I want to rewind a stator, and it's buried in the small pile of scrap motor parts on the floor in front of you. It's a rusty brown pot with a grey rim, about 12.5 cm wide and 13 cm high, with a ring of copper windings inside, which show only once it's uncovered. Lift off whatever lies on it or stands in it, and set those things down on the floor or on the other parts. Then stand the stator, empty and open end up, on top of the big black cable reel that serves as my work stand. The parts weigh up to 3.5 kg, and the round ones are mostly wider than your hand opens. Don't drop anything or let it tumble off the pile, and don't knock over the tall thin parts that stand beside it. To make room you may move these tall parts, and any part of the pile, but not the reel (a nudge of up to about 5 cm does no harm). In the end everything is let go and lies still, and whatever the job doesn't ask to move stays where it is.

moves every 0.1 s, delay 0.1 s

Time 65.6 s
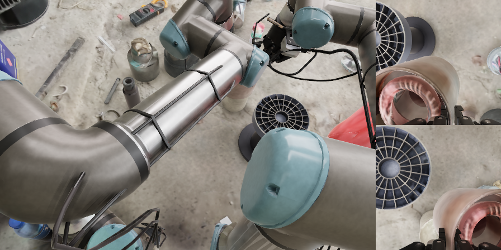C563 R560670385481598501402481511012 L532669388521597515402519511011

R517489487501499500490 L517493486
R518491487 L517494485
R518492487 L518496485499499500490
R519493486 L518496484
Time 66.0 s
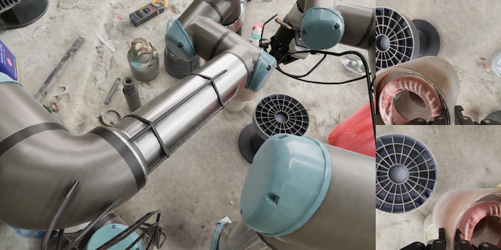C563 R564668381481598501402481510012 L536667385521597516402519511011

R518494487 L517497485
R519494486 L518498485
R519495486 L518499484
R519496485 L519500484
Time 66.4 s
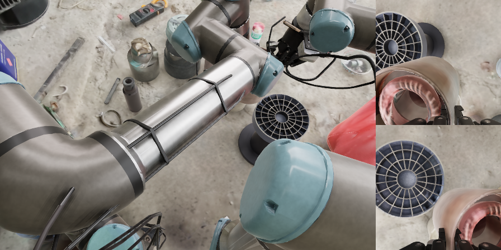C563 R568667378481598502402481510012 L540666381521597515402519510011

R519496486 L518500485
R519497485 L518501484
R519497485 L518501484
R519498485 L519501484
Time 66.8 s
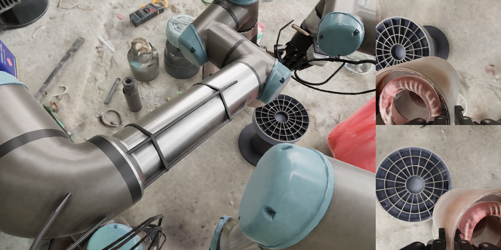C563 R573666374481598502402481510012 L544665377521597515402519510011

R518498486 L518502484
R519498486 L518502484
R519498485 L518502484
R519498485 L519502484
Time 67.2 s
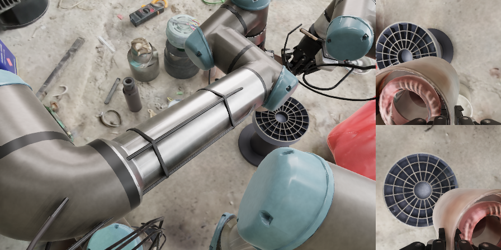C563 R577666371481598502402481509012 L548665374521597515402519510011

R519498485 L518502484
R519499485 L518503484
R519499485 L518503484
R519499485 L519503484
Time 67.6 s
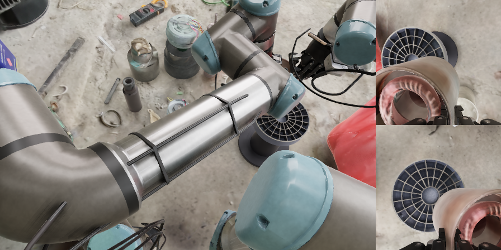C563 R581666367481598502402481510012 L553665370521597515402519510011

R519499486 L518503485
R519499486 L518503484
R519500485 L518504484
R519500485 L518504484
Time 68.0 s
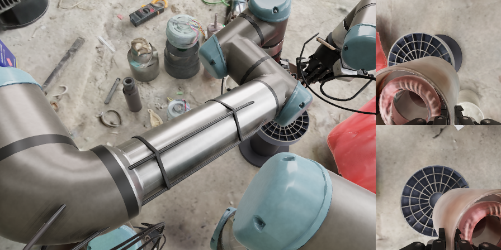C563 R585666363481598502402480510012 L557665366521597515402519510011

R518500486 L518504485
R514500489 L514504488
R513500490 L513504489
R513501491 L512505490
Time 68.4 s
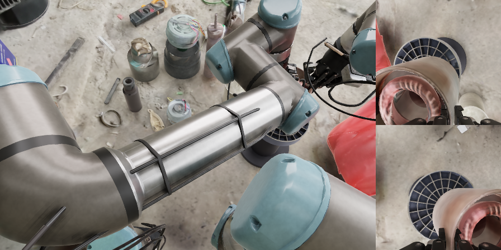C563 R589666360481598502402480510012 L561665363521597515402519510011

R512502491 L512506490
R512502491 L512506490
R512502492 L511506490
R511502492 L511506491
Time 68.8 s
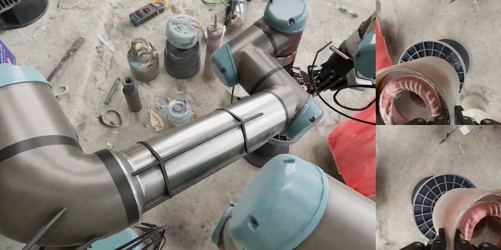C563 R592666357480598502402480509012 L563665361521597515402519510011

R510502493 L509506492
R508504495 L507508494
R506505497 L505509496
R505506498 L504510497
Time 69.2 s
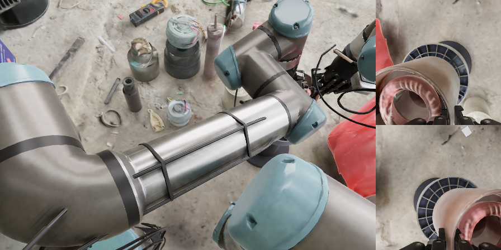C563 R594667356480598502402480509012 L565666359521597515402519510011

R504506500 L503510498
R503506500 L503510499
R503506500 L502510499
R503506500 L502510499
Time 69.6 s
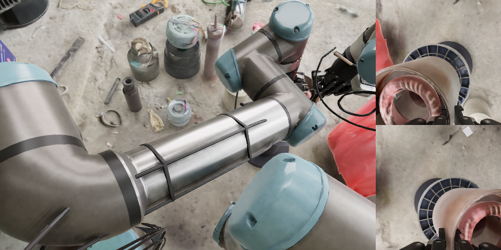C563 R594668355480598502402480510012 L566667358521597515402520510011

R502505500 L502510499
R502505501 L502509499
R502505501 L501509499
R502504501 L501509499
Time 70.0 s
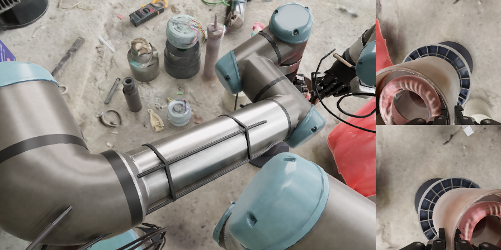C563 R594670355481598502402480510012 L566668358521597515402520510011

R502504501 L501509499
R502504501 L501508499
R502504500 L502508499
R502504500 L502508499
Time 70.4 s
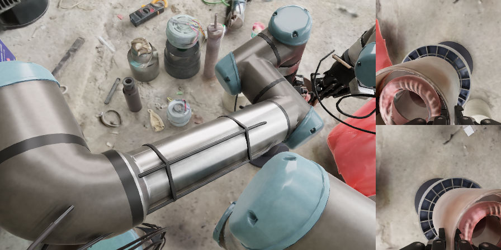C563 R594671355480598502402480509012 L566670358521597515402520510011

R502504500 L502509499
R502504501 L502509499
R502504501 L501508499
R502503501 L501507499
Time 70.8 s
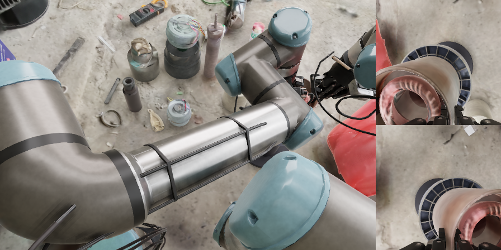C563 R595672355481598502402480510012 L566670358521597515402520510011

R502502501 L501506499
R502501501 L501505500
R502500501 L501505500
R502500501 L501504500
L501504500
L501504500
L501504500
L501504499
L501504499
L501504499
L501504500
L501504500
R502500501500500499523 L501504500500500501523
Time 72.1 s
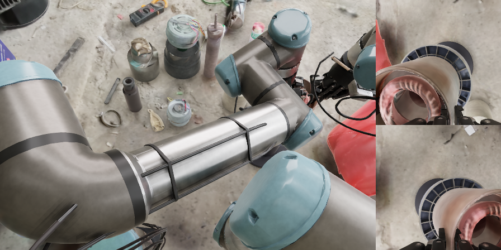C563 R595672355481598502402480509012 L566671358521597515402520510011

R502500501500500499523 L500504500500500501523
R502499501500500499523 L500503499500500501523
R502498501500500500523 L500502499500500501523
R501496500500500500515 L500499499500500500517
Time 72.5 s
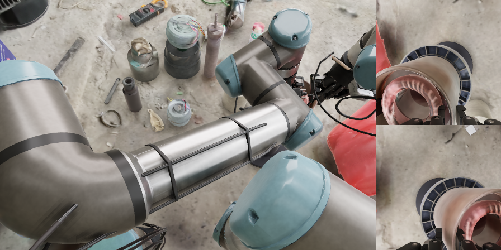C563 R595672355481598502402481509026 L566671358520597515402519510025

R501494500 L500496498
R502490499 L499492498
R502486499 L498489497
R503483499 L498487497
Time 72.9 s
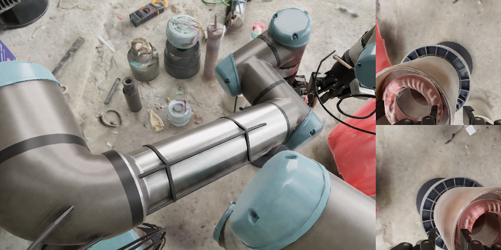C563 R595671355481598502402481510034 L566670358521597516402519510034

R503481499 L497485497
R504481499500500500540 L497484496500500500540
R504480499500500500540 L497484496500500501540
R504480499500500500540 L497483496500500501540
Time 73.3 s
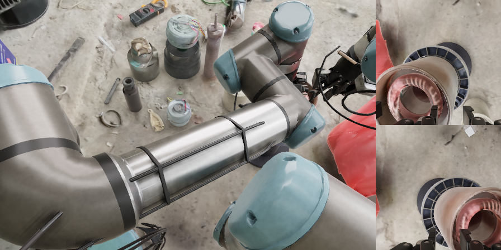C563 R596666355481598502402481510034 L565666357521597516402519510034

R504480499500500500540 L497483496500500501540
R504480499500500500540 L497483497500500500540
R504481499500500500528 L497483497500500500527
R503485500500500500515 L499488498500500500514
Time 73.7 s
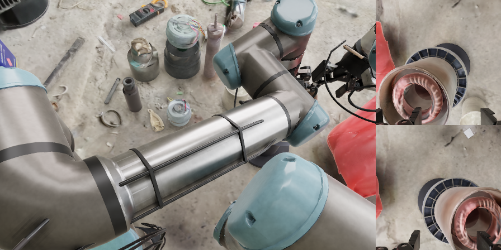C563 R597662355481598502402481510074 L564661356520597516402519510075

R502490500500500500514 L500493498499500500514
R501494500500500500505 L500497499499500500506
R501497500
R500499499 L501502499
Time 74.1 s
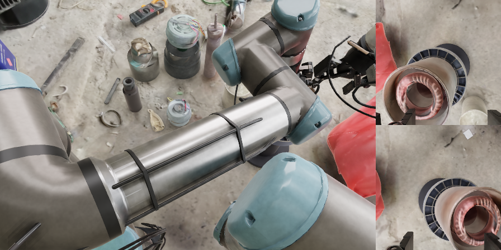C563 R598659355481598502402481510088 L563658356521597516402519510088

L501503500
L501503500
L501503500
L501503500
L501502500
hold
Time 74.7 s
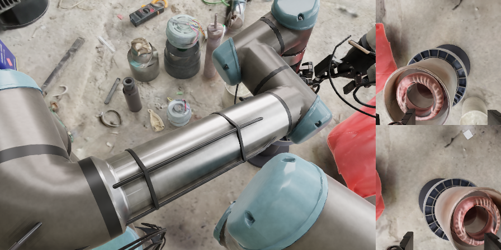C563 R598658355481598502402481510088 L564658356521597515402519509088

hold
hold
hold
hold
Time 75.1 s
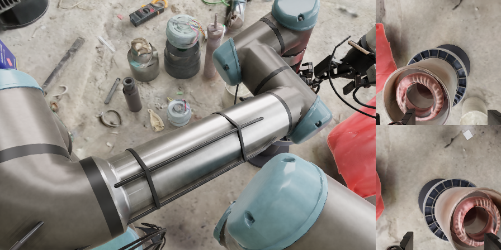C563 R598659355481598502402481510088 L564659356521597515402519509088

hold
hold
hold
hold
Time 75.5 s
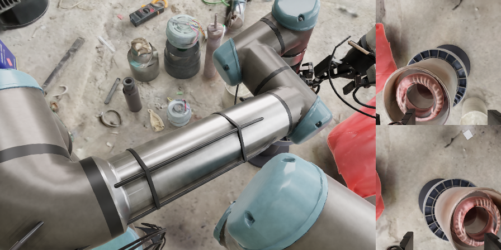C563 R598659355481598502402481510088 L564659356521597515402519509088

hold
hold
hold
hold
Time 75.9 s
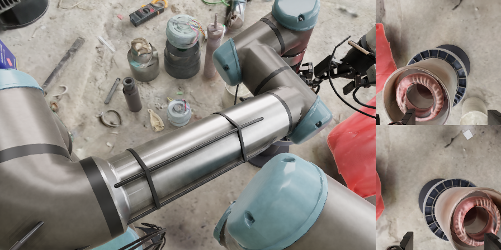C563 R598659355481598502402481510088 L564659356520597515402519509088

done
